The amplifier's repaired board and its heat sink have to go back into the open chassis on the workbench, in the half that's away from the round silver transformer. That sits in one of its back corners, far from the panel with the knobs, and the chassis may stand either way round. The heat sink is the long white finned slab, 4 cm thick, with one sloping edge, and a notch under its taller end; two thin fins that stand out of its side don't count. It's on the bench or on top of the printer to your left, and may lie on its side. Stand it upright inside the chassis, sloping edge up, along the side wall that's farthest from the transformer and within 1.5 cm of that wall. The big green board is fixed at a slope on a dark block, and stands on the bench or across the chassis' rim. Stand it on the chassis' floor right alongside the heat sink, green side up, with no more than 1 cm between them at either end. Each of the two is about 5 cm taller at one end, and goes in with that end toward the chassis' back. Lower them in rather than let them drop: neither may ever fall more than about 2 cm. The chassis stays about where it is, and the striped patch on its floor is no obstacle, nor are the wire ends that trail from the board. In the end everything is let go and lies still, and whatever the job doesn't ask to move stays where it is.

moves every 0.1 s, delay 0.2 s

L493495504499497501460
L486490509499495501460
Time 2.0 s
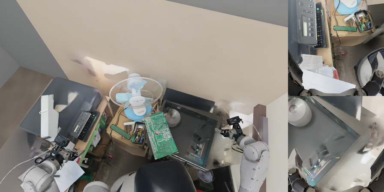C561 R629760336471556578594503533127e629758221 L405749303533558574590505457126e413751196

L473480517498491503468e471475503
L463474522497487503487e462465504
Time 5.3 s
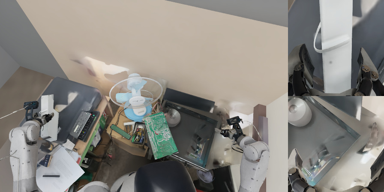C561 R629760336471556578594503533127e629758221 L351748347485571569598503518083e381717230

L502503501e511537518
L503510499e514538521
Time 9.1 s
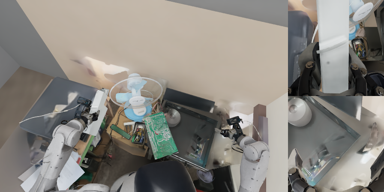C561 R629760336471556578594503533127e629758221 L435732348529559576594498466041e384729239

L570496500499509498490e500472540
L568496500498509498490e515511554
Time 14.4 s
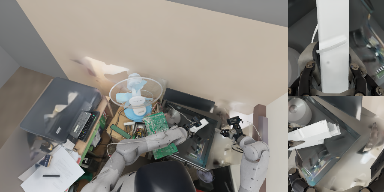C561 R629760336471556578594503533127e629758221 L590799339560570538550504413041e479741290

L499502500
L499502500
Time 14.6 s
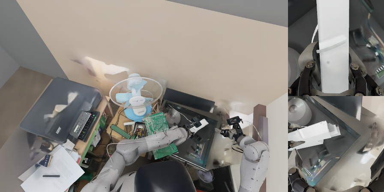C561 R629760336471556578594503533127e629758221 L590800339560570538550504413041e479741290

R500500500500500500460 L498502500500500500521
R499500500500499499460 L498501500500500500521
R499500500500499499468 L493494496500500500518
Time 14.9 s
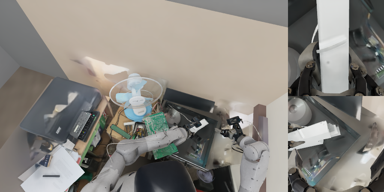C561 R629760336471556578594503533121e629758221 L590799339560570538549504413042e479741290

R500500500500500500487e507490494 L487487492
R494503500499494495500e512483495 L482480490
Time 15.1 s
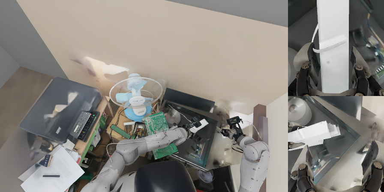C561 R629760336471556578594502534091e629757221 L589799338560570538549504413058e478741290

R488509499498488489500 L480476488
R477513500498478483500 L477468487506505502500
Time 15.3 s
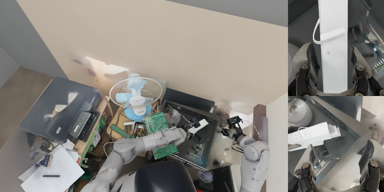C561 R629760336470556577594501535083e630755220 L586797336560571537549504413060e474742292

R469516500497470478500 L475462486512509504500
R467516500496467476500 L465457487523514505500
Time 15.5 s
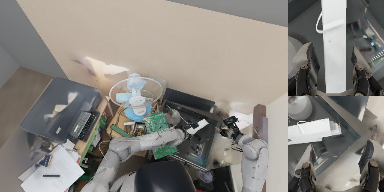C561 R625762336467560573589493546083e633751221 L582792334560571538548505413060e467741294

R467516499495467476500 L456457487530519506500
R473513499494472480500e509470529 L446464487531520505500
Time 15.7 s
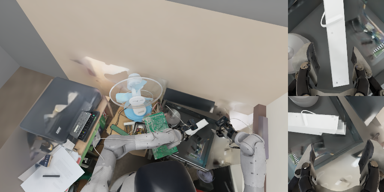C561 R619765336462568563574481565083e636745224 L576783332561568541542517411060e459738297

R478509500495476484500e500490531 L442469487530519504500
R484505501497483489500 L438476487528516504500
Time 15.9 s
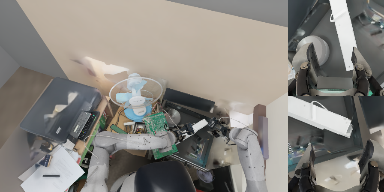C561 R612769336461577551553474581083e639738229 L567775331565559547529538412060e447733300

R485503501498487493500 L437477486527515503500e427481474
R489503500498490495500 L436480486525513504500e428481464
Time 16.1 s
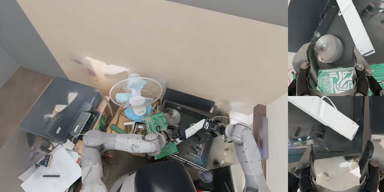C561 R609771336463583542537472589083e640736235 L555768330571549551517558420060e432728299

R496503498498493495500 L435483487524512504500
R497503499498494495500 L435485487525512506500
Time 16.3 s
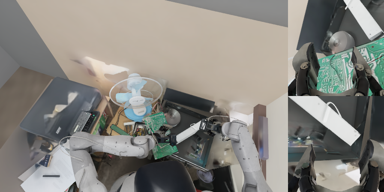C561 R605771336463585537527472592083e640733238 L542762329576540552508573433060e417723294

R496503499498493496500 L433486490526510507500
R496502499498493496500 L434494492527510509500
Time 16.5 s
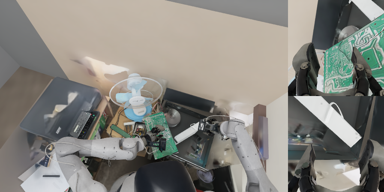C561 R604772336465587534522472593083e641727239 L530758327580531551500585447060e404719286

R498502498498493496500 L434502496528510511500
R496503498497492495500 L448518504527509510500e482495460
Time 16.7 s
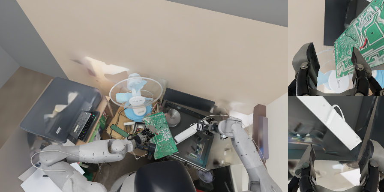C561 R602773336466588532516472595083e642722241 L517754325583524550492594467060e393713274

R495504498497492494500 L461530512525508508500e494507483
R493505498496488492500 L477535513519506506500
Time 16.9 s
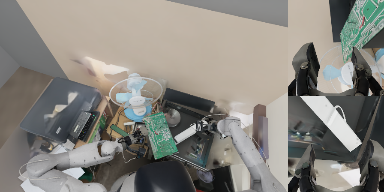C561 R601773336467590529511473596083e642715243 L506755324586519547484598489060e386710264

R490506498496486491500e482448525 L487532514515505504500
R487509497493479485500 L496523509510505502500
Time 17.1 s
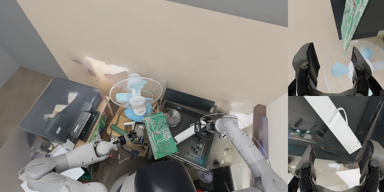C561 R599774336469592525503475597083e640708247 L500760327588515545480598508060e386711262

R480512497491473482500 L496518507507503502500
R481512497491475482500 L498508503503501501500
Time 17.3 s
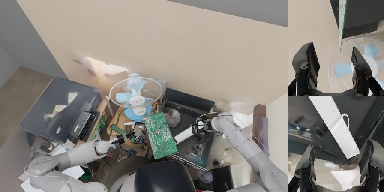C561 R596775336473595518488478597083e635697253 L498765329590512542479596519060e387714264

R484511497491479485500 L499504501
R488509497493485490500e455478526
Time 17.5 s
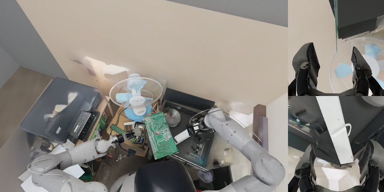C561 R591777336483598508467487593083e626685263 L498768330590511541478595524060e388715266

R492507497495490493500
R498505497497496497500
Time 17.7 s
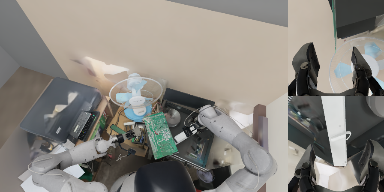C561 R588778336493600501453496588083e616679270 L497768330590511541478595524060e388715266

R497504497
R498503498e497499501
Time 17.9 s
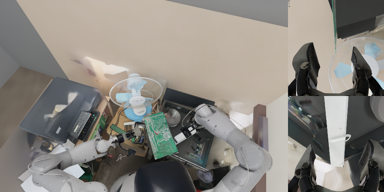C561 R587779336498600498447501585083e611676273 L497768330590511541478595524060e388715266

R498503497e497499501
R499502498
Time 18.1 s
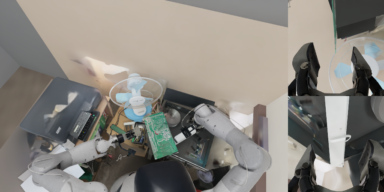C561 R587779336498600497447501585083e610676274 L497768330590511541478595523060e388715266

R498502498
R498502498
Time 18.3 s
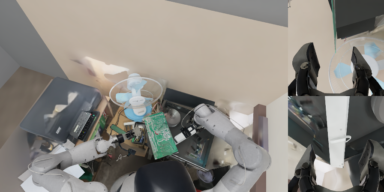C561 R587780336498600497447501585083e609676274 L497768330590511541478595523060e388715266

R499501499
hold
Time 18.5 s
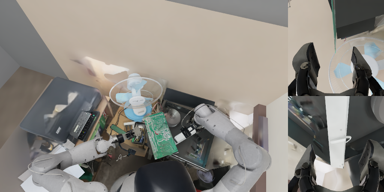C561 R587780336497600497447501585083e610676274 L497768330590511541478595523060e388715266

hold
hold
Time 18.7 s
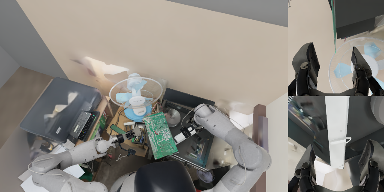C561 R587780336497600497447501585083e610676274 L497768330590511541478595523060e388715266

R501513500 L508500503500500500481
R503526501 L517501507500500501481
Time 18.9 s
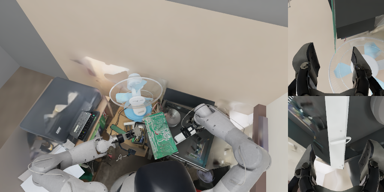C561 R587780336497600497447501585083e610676274 L497768330590511541478595523060e388716266

R503536499 L526501511500500501488
R502540499e486512516 L530500515
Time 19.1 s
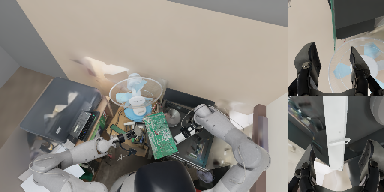C561 R587783336496600497447501585083e610678275 L499769331590512542477595523049e389716267

R501532498e482506514 L529500515
R504523497 L527501514
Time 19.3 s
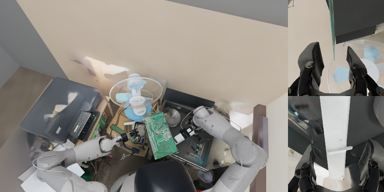C561 R587790337496600497447500585083e609681278 L505770333590513542477595522043e392718271

R503510500 L519500511
R500503500 L513499508
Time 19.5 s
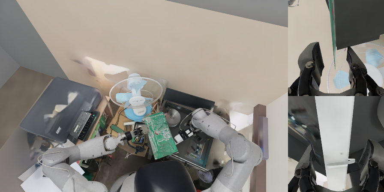C561 R587796336496600497447501585083e606682281 L511771335590512542477595522043e395721275

R500500501e489494502 L506498506
Re489494502 L502498503
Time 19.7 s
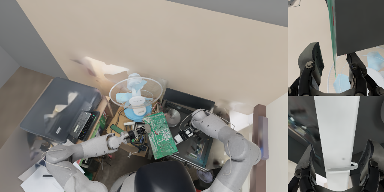C561 R588798336497600496447501585083e605683281 L514771337590512541477595522043e397722278

R502498500 L500498502
R501498501 L500498502
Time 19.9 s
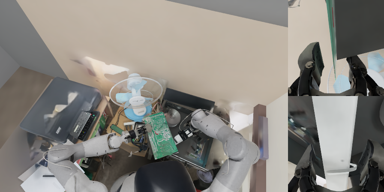C561 R587798336496600496447501585083e603682282 L515771337590512541477595522043e398723279

L500497501
L500497501
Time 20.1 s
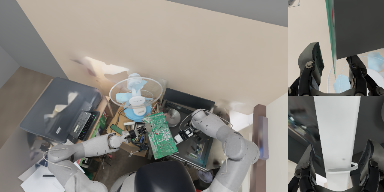C561 R588798336497600496448501585083e603682282 L515771337590512542477595522043e398723279

L500498501
hold
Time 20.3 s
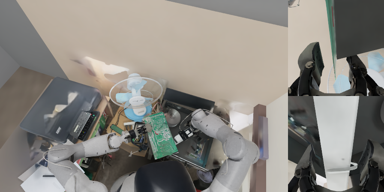C561 R588798336497600496447501585083e603682282 L515771338590512542477595523043e398723279

hold
hold
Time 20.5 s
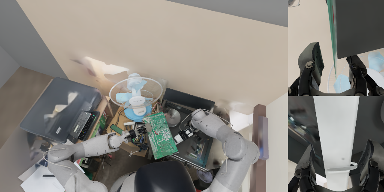C561 R588798336497600496447501585083e603682282 L515771338590512542477595523043e398723279

R500500500500500500460 L500500500500500500460
R500500500500500500460 L500500500500500500460
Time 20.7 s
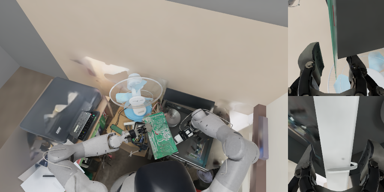C561 R588798336497600496447501585083e602682282 L515771338590512542477595523043e398723279

R500500500500500500460 L500500500500500500471
R500500500500500500460 L500500500500500500491
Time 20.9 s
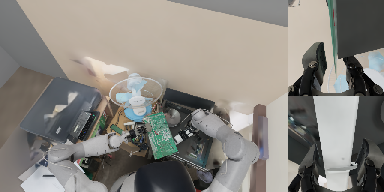C561 R588798336497600496447501585060e602682282 L515771338590512542477595523019e398723279

R499500500500500500460 L500500500500500500494
R499500500500500500460 L500500500500500500494
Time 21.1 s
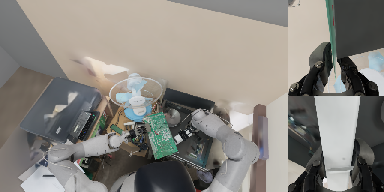C561 R588798336497600496447501585042e602681282 L515771338590512542477595523006e398723279

R500500500500500500460 L500500500500500500494
R502491498500499500490 L500497500
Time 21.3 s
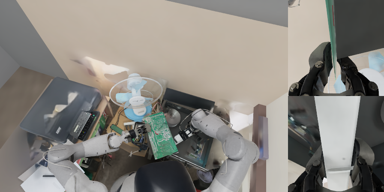C561 R588798336497600496447501585042e602681282 L515771338590512542477595523006e398723279

R504482497500497500490 L500495500
R516478491501490500490 L500492500
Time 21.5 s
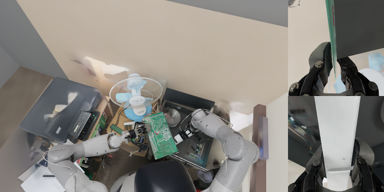C561 R588798336497600496447502585042e602681282 L515770338590512542477595523006e398723279

R527480486502483500490e511478479 L500489500
R535490477500480500490e514482478 L500486501
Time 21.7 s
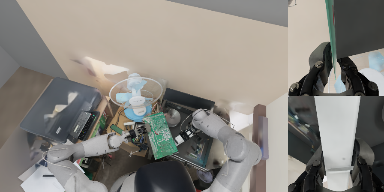C561 R589795334497600495443502582042e604679280 L515770337590513542476594523006e398722279

R538496475500478500490 L501483501
R536500476500480500490 L502484501
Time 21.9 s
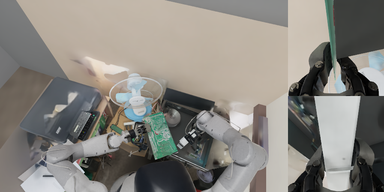C561 R595792330497600496432501573042e606675275 L515769337590514542475594522006e397721278

R533501477500482500490 L502486500
R527502482501485501490 L502490500
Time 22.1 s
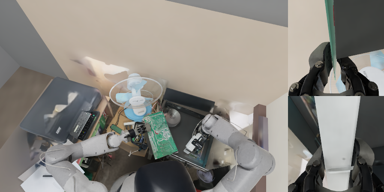C561 R603792324498600495421502561042e609673271 L515767338590514542475594522006e397720278

R523503486501488500490 L501493501
R515502491500491500490 L501495501
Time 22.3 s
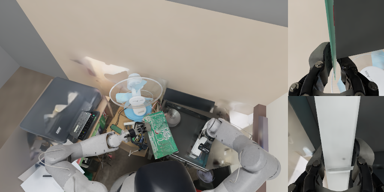C561 R609793320499600495413501550042e612672268 L515765337590513542476594522006e396720278

R510501494500494500490 L501495501
R505500498 L501495501
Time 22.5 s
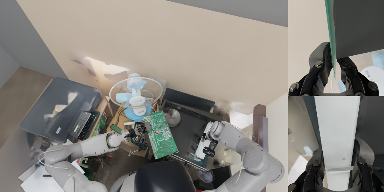C561 R613794317499600495409501543042e614672266 L515765337590513542476594522006e396720278

R502499501 L501495501
R500498503 L501496501
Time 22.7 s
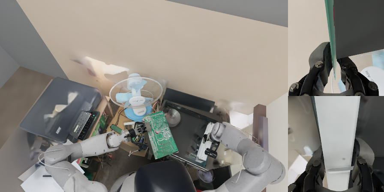C561 R614794315499600494408501539042e614671266 L515765337590513542476594522006e396720278

R500498503 L501497500
R500498503
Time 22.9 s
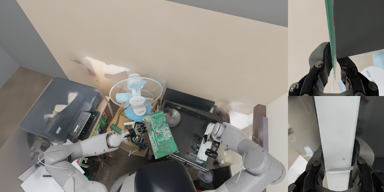C561 R615794315499600494408501539042e614671265 L515764338590513542476594522006e396720278

R500498503
R500498503
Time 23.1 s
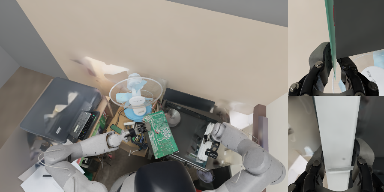C561 R615794315499600494408501539042e614671265 L515764338590513542476594523006e396719278

R500499502
hold
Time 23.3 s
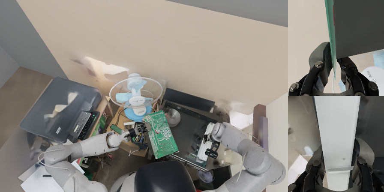C561 R615794315499600495408501539042e614671265 L515764338590512542476595523006e396719278

hold
hold
